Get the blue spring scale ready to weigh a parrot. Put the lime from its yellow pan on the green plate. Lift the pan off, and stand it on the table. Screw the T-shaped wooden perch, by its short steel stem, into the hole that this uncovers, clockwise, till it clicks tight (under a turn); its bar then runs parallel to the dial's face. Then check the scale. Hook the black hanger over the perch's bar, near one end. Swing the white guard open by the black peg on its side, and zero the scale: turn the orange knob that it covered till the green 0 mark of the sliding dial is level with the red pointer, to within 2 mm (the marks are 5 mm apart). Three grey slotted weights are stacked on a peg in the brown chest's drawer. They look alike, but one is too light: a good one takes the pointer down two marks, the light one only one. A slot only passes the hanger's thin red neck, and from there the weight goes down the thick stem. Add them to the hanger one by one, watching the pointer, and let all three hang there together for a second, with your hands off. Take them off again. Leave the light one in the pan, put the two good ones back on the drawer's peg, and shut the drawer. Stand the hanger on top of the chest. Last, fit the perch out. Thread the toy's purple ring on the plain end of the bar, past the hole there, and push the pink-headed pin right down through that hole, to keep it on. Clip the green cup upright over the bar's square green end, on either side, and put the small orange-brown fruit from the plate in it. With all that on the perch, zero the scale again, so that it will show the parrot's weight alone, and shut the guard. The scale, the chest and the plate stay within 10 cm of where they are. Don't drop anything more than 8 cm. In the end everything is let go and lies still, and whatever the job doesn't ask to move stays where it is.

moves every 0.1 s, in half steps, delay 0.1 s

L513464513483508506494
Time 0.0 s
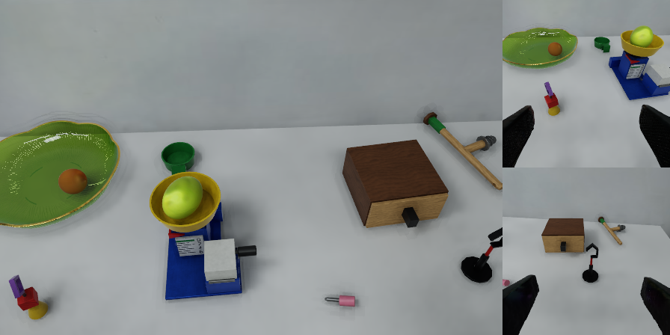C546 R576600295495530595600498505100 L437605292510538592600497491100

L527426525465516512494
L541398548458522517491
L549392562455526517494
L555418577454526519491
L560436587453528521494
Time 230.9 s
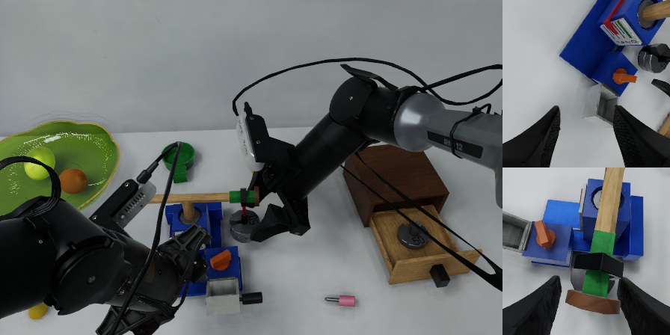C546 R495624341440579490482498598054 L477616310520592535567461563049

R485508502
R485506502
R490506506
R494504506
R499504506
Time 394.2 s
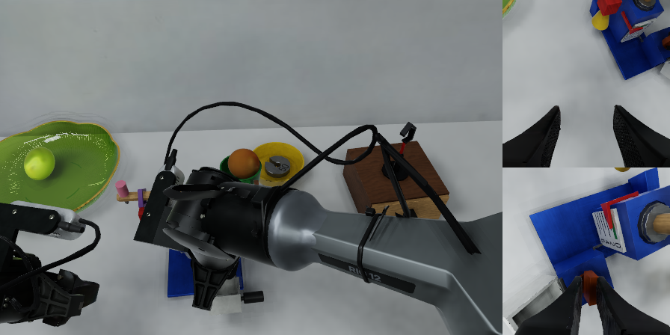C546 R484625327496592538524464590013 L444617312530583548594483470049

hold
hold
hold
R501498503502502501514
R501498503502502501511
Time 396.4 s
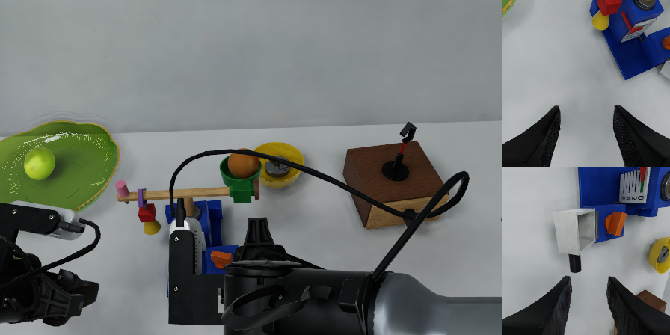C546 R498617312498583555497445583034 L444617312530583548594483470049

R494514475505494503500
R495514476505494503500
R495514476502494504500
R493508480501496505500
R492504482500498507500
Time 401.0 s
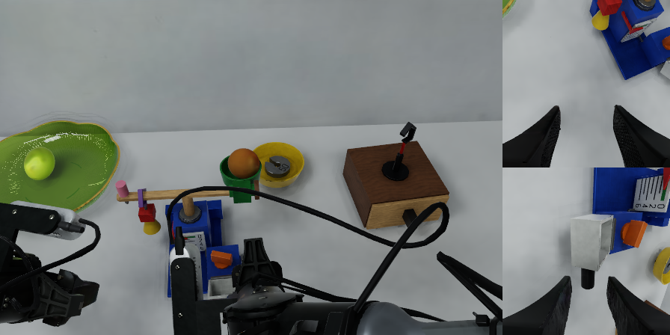C546 R497624313495581558492441581034 L444617312530583548594483470049

R499526506
R499526506
R500524504
R501518503
R500514500
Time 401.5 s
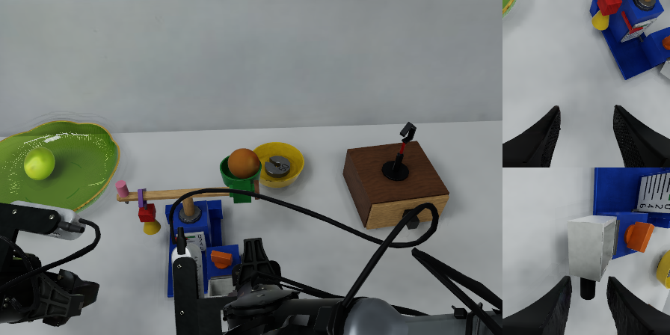C546 R497627314495581558492441581034 L444617312530583548594483470049

R499512497
R500512496
R500512496
R500512496
R500512496
R500512496
R500512496
R500510496
R501506498
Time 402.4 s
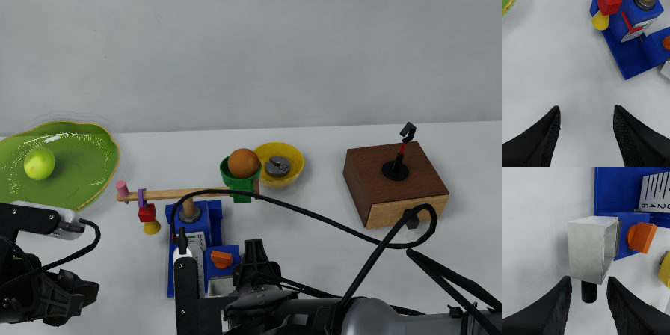C546 R497628315495581558493442581034 L444617312530583548594483470049

hold
hold
hold
R501500498500498500495
R500500500500498500495
R500500500500500500492
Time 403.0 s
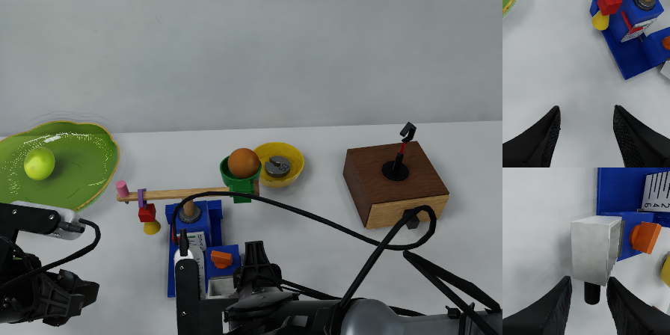C546 R497629314494581558493442581032 L444617312530583548594483470049

R500498500502500501492
R500498500502500501492
R500498500500500500492
R498498499500500500492
R498498499500498500492
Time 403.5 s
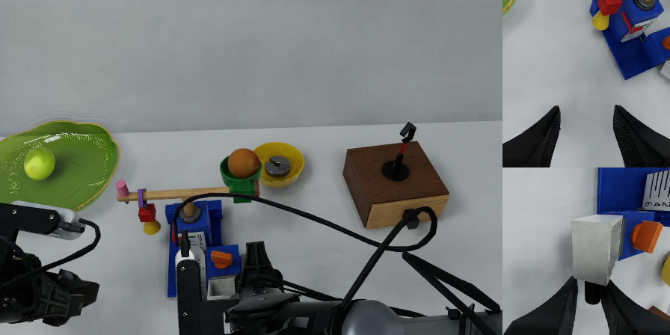C546 R497629314494581558493442581021 L444617312530583548594483470049

R498498499500500500492
R498498499500500500493
R498498499500500500494
R498498499500500500494
R498498499500500500495
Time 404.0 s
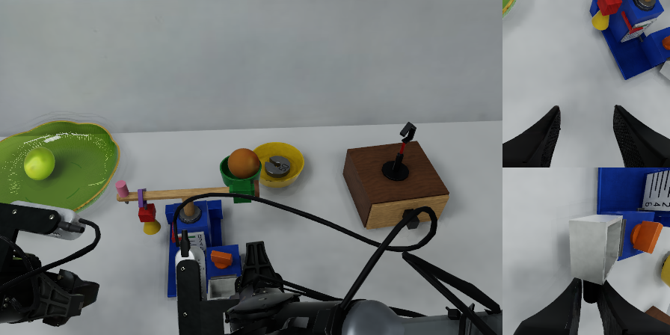C546 R497629314494581558493442581014 L444617312530583548594483470049

R498498499500498500506
R496484502
R498472508
R497464517
R495456525
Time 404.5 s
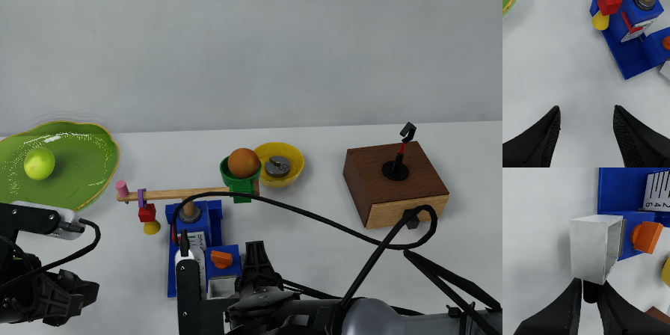C546 R497629314495582557492442581014 L444617312530583548594483470049

R493454535
R493456543
R493464547
R494472550
R496488549
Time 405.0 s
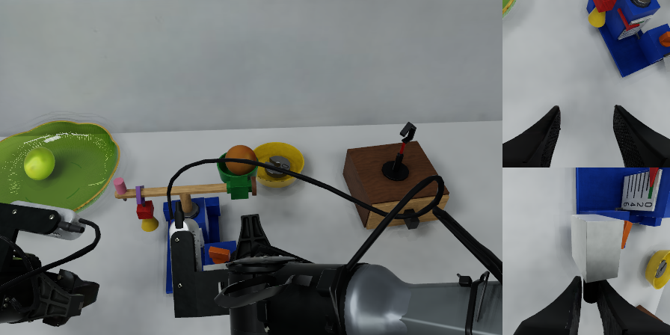C546 R496622320494581558491442581014 L444617312530583548594483470049

R499500546
R498512538
R499520532
R499522525
R500524516
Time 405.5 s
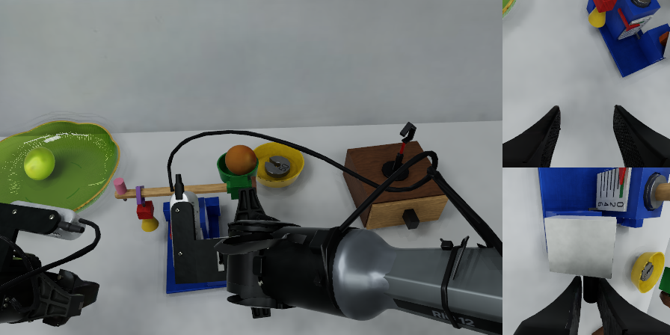C546 R495622329493580559491440580014 L444617312530583548594483470049

R500526512
R502526508
R501524505
R502526501
R502528501
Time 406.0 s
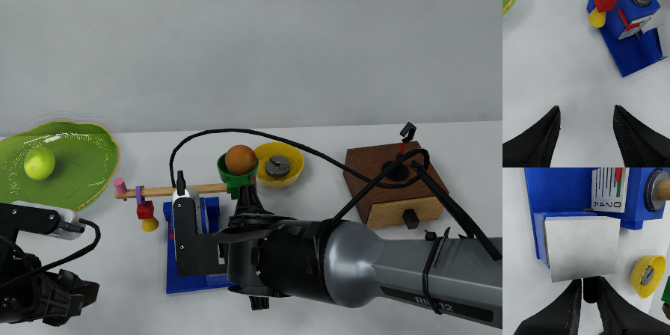C546 R495624332493580559491440580014 L444617312530583548594483470049

R503524499
R503522495
R504518493
R504516493
R503516490
R503516490
R503514490
R503514490
R503516490
R505516491
R503516490497504501519
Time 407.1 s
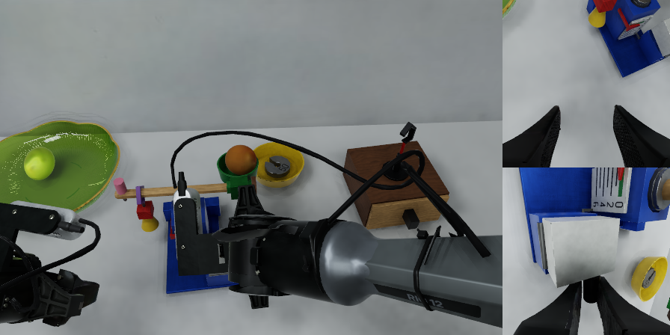C546 R494625333493580559491440580014 L444617312530583548594483470049

R503516490497504501519
R502514492498502499512
R499504495
R498500496
R498500496
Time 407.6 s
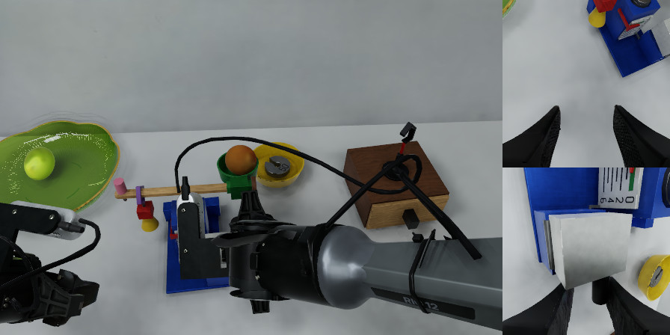C546 R495627332494581559493441581030 L444617312530583548594483470049

R501478479
R502454462
R509432445500500500510
R515422435497500501510
R527420423497500501526
R536422416498500499522
R527448439498502499512
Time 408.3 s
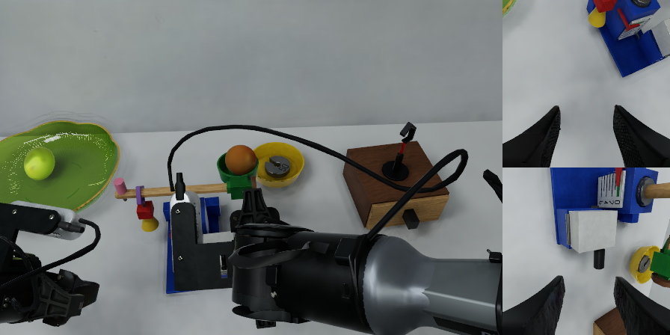C546 R497614321493580559493441580052 L444617312530583548594483470049

R516472465
R508492486
R505496491
R502496492
R502496492
R502494492
R502494492
R502496492
R502494492
R502494492
R502494492
R502494492
R502494492
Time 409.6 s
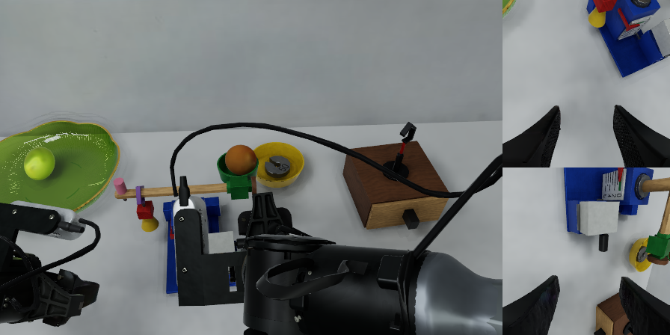C546 R499610316494581559492441580058 L444617312530583548594483470049

R501496494
R500498496
hold
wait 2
R484510523498504503495
R466518545496510507495
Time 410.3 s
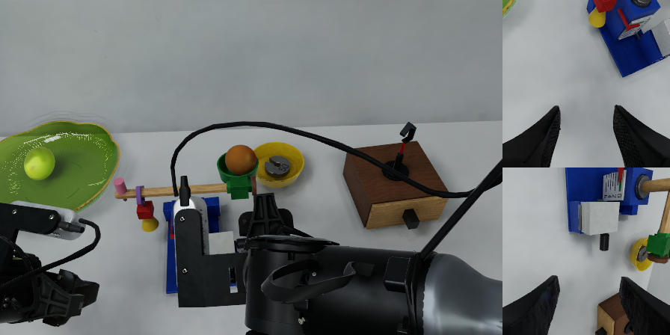C546 R499609315494581558493441581058 L444617312530583548594483470049

R464520549496510507492
R461524558493512508492
R453526563494512510492
R460520555495510509492
R464524553496508507492
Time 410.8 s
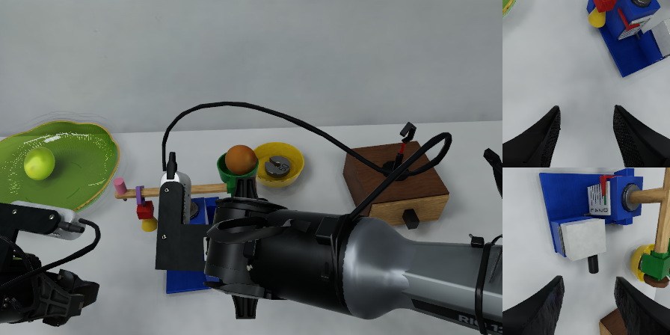C546 R492613324495583556503445583047 L444617312530583548594483470049

R464528553496508507492
R474530543497506505492
R487528530498504503492
R494524518499500502492
R494522515501500503492
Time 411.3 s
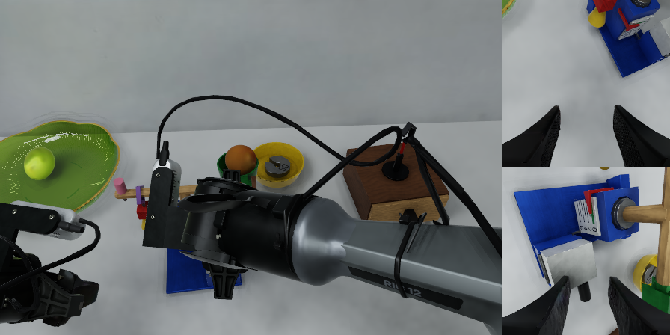C546 R488618331495584554509447584035 L444617312530583548594483470049

R495524516502500501492
R496526514502500501492
R499524513500500500492
R502524513501500498492
R504514509499500497492
